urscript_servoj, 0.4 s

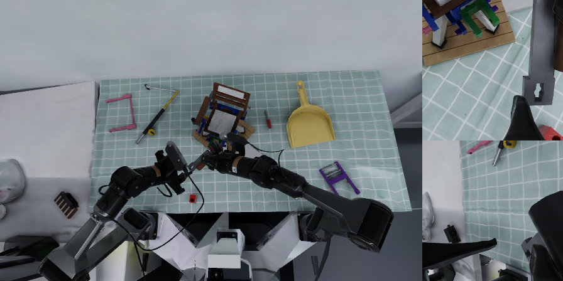R joints 58 78 -58 14 24 56, 192 55 245, 28 71 -64, -1 -67 -75, 19. L joints -33 53 -47 -17 57 30, 166 128 239, 31 -49 -82, -85 -52 -1, 38. Camera 0 -11 1062, 30 6 -95, 1 -100 -6
servoj([1.0183, 1.3537, -1.0132, 0.2494, 0.4243, 0.9810]) # right
rq_move(206) # right
servoj([-0.5688, 0.9241, -0.8223, -0.3035, 0.9898, 0.5291]) # left
rq_move(159) # left

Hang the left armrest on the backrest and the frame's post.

servoj([0.8809, 1.3239, -0.9978, 0.2310, 0.4303, 0.9350]) # right
rq_move(255) # right
servoj([-0.4351, 1.0178, -1.0260, -0.3393, 1.1692, 0.4961]) # left
rq_move(156) # left
